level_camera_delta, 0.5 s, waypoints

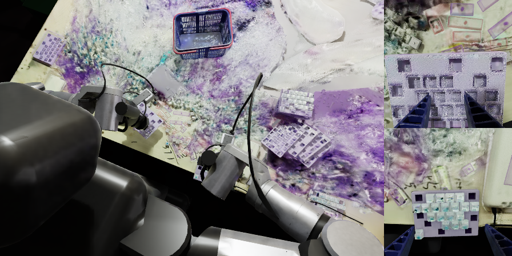R 94 810 45, 5 98 16, 95 0 -30, 86. L -201 855 229, 15 97 18, 74 1 -67, 41. Camera 925, 0 98 22, 100 0 0

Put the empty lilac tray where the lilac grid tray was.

R500500500500500500501 L479514463499485500489
